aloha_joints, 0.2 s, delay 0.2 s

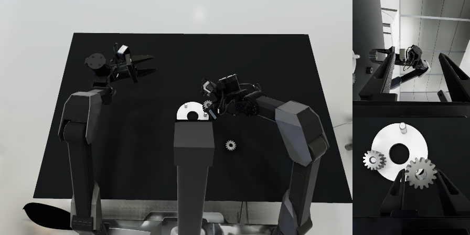R joints 35 104 -88 21 -3 -21, 416 -74 92, 36 42 -83, 75 -66 -2, 42. L joints -5 112 -86 -59 -72 -98, 510 141 236, 24 -97 4, 3 5 100, 64. Camera 19 33 923, 39 2 -92, 2 -100 -2
[-0.080, 1.951, -1.498, -1.023, -1.255, -1.708, 0.68, 0.618, 1.811, -1.543, 0.361, -0.061, -0.362, 0.45]

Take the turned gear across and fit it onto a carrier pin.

[-0.080, 1.951, -1.498, -1.023, -1.255, -1.708, 0.67, 0.628, 1.852, -1.559, 0.378, -0.099, -0.350, 0.30]
